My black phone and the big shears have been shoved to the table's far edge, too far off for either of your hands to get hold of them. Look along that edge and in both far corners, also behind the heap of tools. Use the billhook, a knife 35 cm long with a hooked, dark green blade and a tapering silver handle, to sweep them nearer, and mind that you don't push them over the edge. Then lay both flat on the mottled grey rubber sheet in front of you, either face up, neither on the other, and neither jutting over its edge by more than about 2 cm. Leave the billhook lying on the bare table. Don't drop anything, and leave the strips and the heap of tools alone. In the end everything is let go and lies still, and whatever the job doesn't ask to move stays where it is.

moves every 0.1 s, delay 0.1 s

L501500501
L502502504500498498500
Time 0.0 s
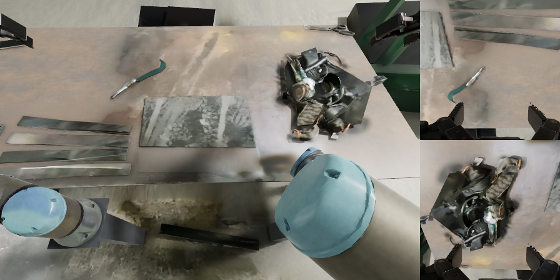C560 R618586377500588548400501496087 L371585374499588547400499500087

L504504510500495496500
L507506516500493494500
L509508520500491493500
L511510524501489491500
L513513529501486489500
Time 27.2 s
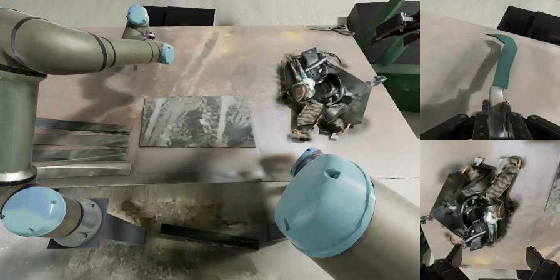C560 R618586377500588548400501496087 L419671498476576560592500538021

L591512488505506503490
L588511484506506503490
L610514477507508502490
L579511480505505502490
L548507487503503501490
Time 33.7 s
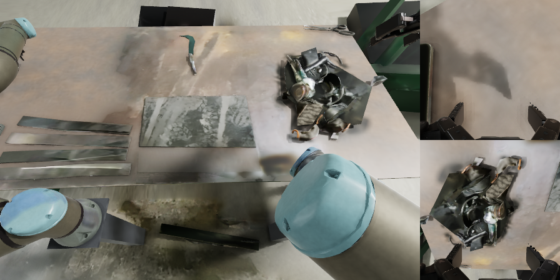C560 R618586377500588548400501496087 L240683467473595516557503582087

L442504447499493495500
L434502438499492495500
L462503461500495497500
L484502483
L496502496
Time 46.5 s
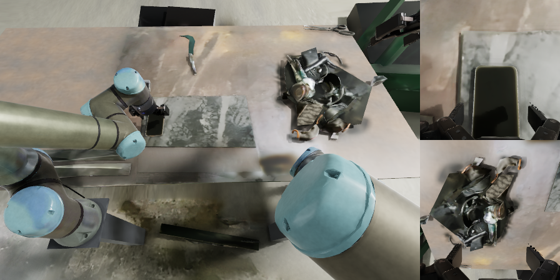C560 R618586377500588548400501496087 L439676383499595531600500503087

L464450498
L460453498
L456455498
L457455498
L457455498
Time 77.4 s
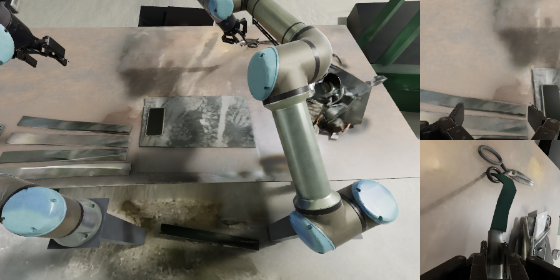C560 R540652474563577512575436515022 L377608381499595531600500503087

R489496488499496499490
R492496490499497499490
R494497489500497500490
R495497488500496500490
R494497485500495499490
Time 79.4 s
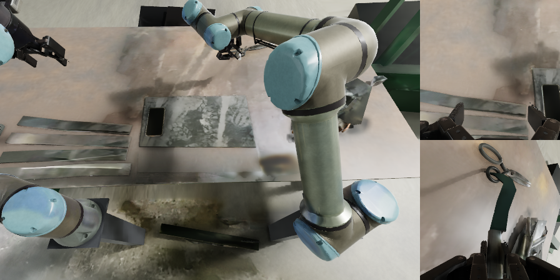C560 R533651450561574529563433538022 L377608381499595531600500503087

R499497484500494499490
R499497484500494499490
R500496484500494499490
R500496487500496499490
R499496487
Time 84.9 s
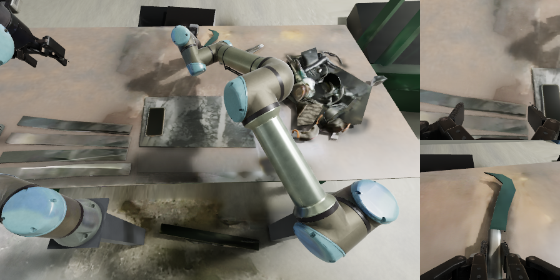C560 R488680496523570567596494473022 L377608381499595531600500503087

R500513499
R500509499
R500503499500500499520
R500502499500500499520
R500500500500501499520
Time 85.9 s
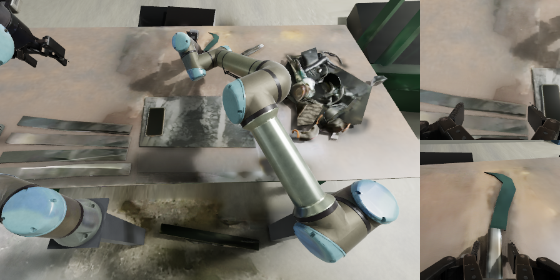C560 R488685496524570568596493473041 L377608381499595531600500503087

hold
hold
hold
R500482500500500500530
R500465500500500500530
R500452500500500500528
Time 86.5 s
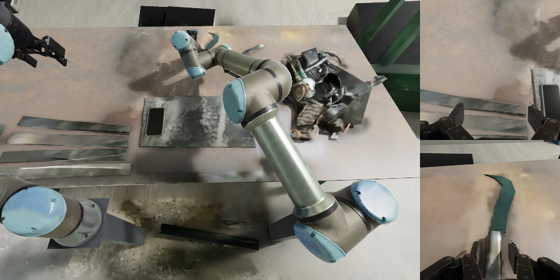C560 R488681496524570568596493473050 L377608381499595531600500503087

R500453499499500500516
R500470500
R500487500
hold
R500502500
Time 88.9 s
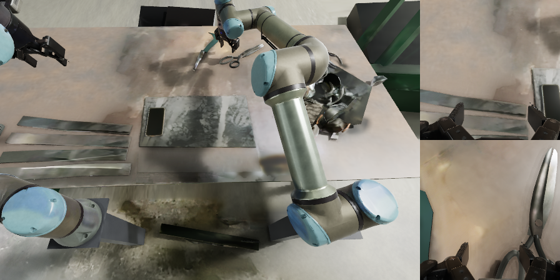C560 R528679498515596522576503435072 L377608381499595531600500503087

R543493486486520511500
R526493490491513507500
R511494496497506503500
R503495500
R500498500
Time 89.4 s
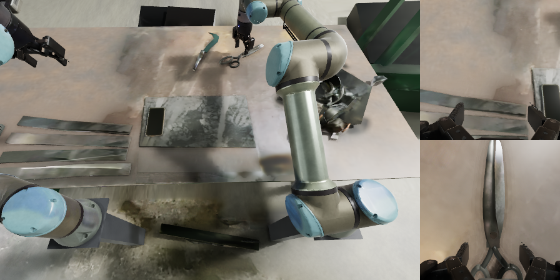C560 R543678493504600502559500419072 L377608381499595531600500503087

R500497501
R500497500
R500497501
R500498500
hold
hold
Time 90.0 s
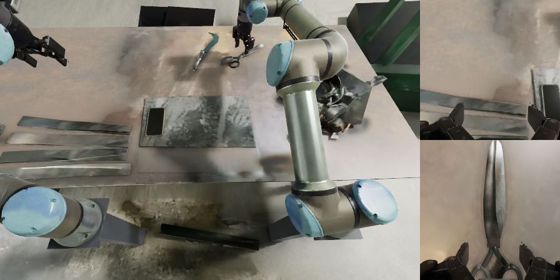C560 R543677494504600503559500419072 L377608381499595531600500503087

hold
hold
R500505500
R500511500
R501517500
R501519500
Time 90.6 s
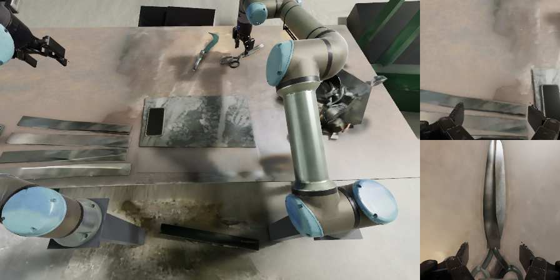C560 R543679494504600503559500419072 L377608381499595531600500503087

R501519500
R501515500
R501512500
R501509499
R501507499
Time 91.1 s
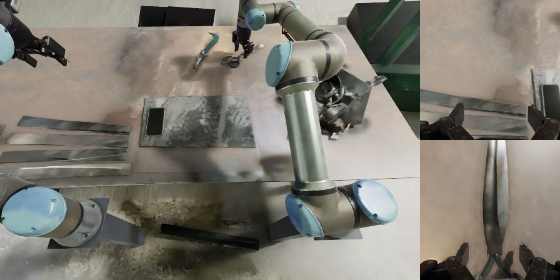C560 R543684494504600503559500419072 L377608381499595531600500503087

R501506499499501500460
R500504500499501500460
R500503500499501500460
R500503499500500500460
R500503499500500500461
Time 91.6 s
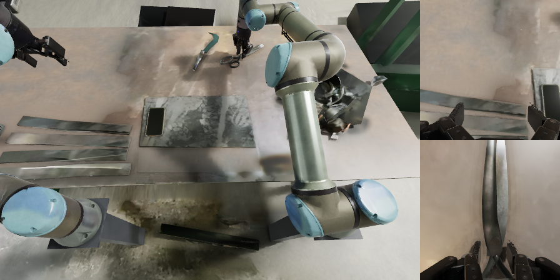C560 R543685494504600503558500419034 L377608381499595531600500503087

R500502499500500500471
R500501500499500500475
R500501500500500500475
R500500500500500500475
hold
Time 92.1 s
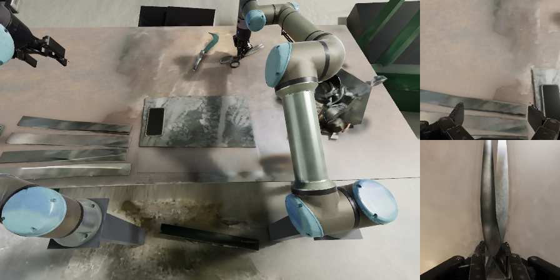C560 R543686494504600503558500419025 L377608381499595531600500503087

hold
hold
hold
R500484501
R500468501
R500454501
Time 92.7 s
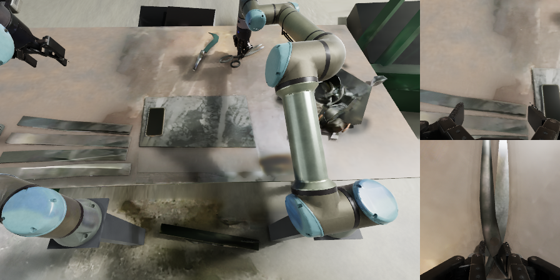C560 R543684493504600502558499419025 L377608381499595531600500503087

R500450501
R500467501
R500484501
R500496500
R500496500
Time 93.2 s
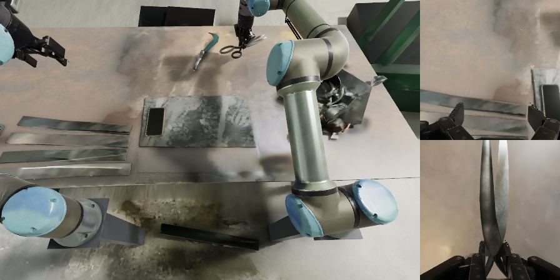C560 R543671494504600502558499419025 L377608381499595531600500503087

R500496500
R500497501
R500498501
hold
hold
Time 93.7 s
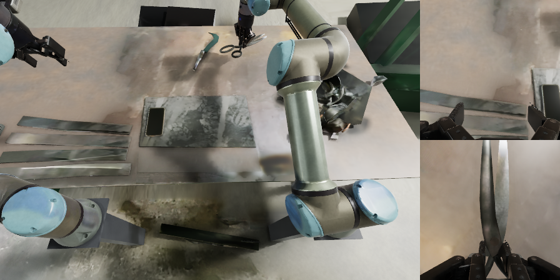C560 R543670494504600503558500419025 L377608381499595531600500503087

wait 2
R497500497
R489500491500502500490
R477499481500505500490
R464498470500507500490
R455498459500509500490
R449499447500510500490
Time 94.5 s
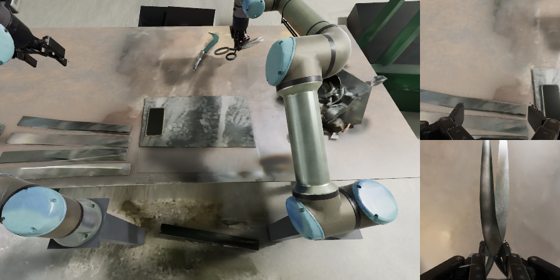C560 R535670486504600502553500415025 L377608381499595531600500503087

R446500436500512500490
R446501425500513500490
R448501416500514500490
R453504407500514500490
R459505402500514500490
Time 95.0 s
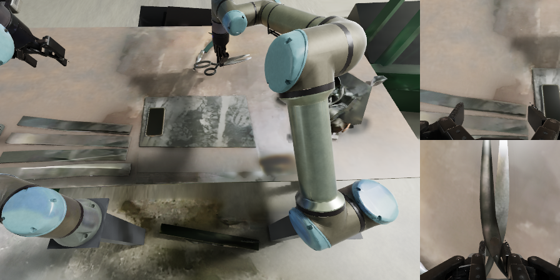C560 R511670454505600501535499406025 L377608381499595531600500503087

R467507400500514500490
R475508401500513500490
R483509404500512500490
R490509410500511500490
R496509421500510500490
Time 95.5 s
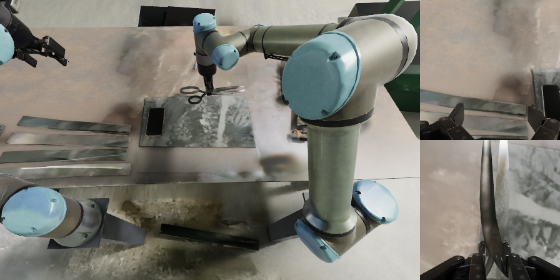C560 R497674406505600500513499401025 L377608381499595531600500503087

R500508434500509500490
R501506451501506500490
R501504470500504500490
R500502487
R500501497
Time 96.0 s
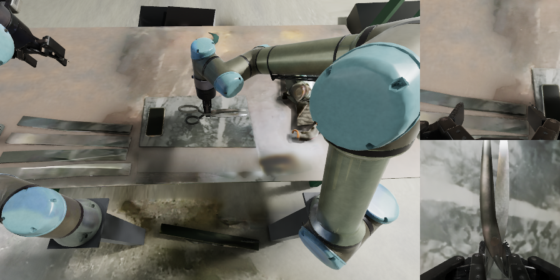C560 R497676386505600500504500400025 L377608381499595531600500503087

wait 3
R500506499
R500512500
R500517500
R500519500
R500513500
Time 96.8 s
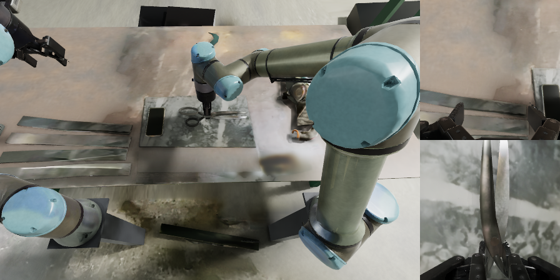C560 R497680385505600500503500400025 L377608381499595531600500503087

R500509500
R500505500
R500505500500500500530
R500503499500500499530
R501502499500500499530
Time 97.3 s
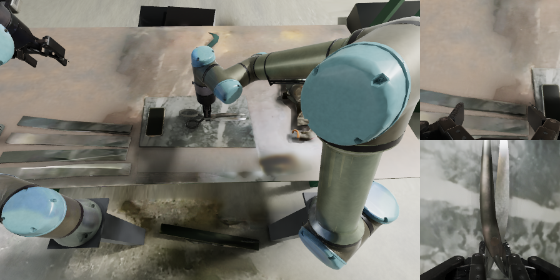C560 R497683385505600500503500400034 L377608381499595531600500503087

R501502499500500499520
R501502501500500500508
R501502500
hold
hold
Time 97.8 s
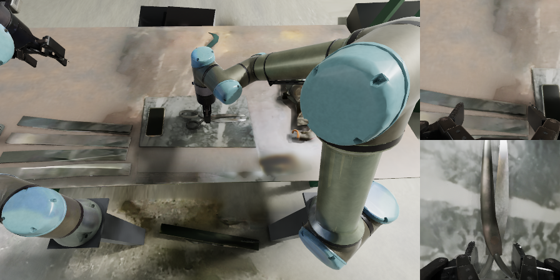C560 R497683385505600500503500400055 L377608381499595531600500503087

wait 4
R500479500
R500457500
R505440501500500500506
R511440502500500500506
R520442502501500500514
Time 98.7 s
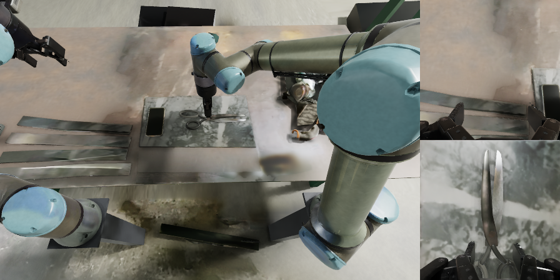C560 R499669385506600499503499400058 L377608381499595531600500503087

R524443502501500501509
R526445502501500501518
R526445502500500501509
R525445502500500500517
R526444502500500500508
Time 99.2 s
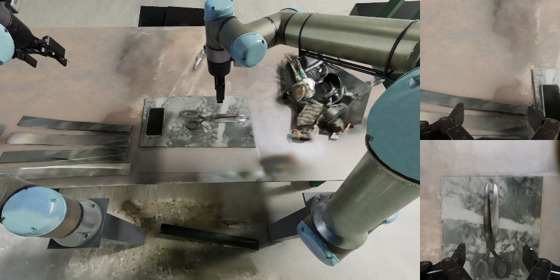C560 R509645385505600500503499400079 L377608381499595531600500503087

R516464502500500500508
R508483501
hold
hold
hold
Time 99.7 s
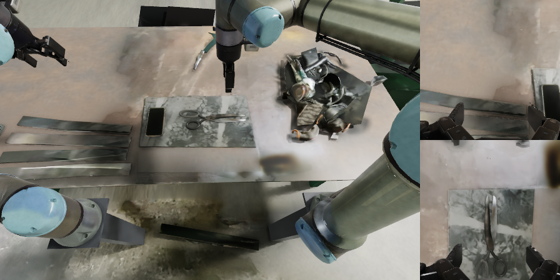C560 R515634386506600499503499400087 L377608381499595531600500503087

hold
hold
hold
hold
hold
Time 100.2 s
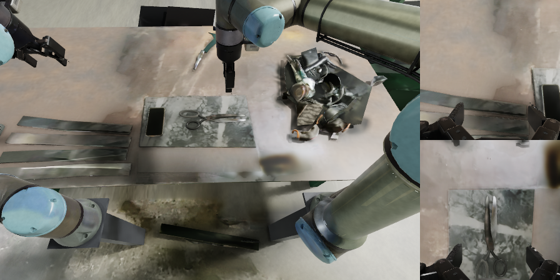C560 R515633386505600500503499400087 L377608381499595531600500503087

hold
hold
hold
hold
hold
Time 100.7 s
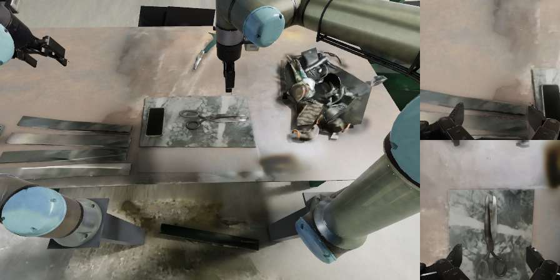C560 R515633386505600500503499400087 L377608381499595531600500503087

done
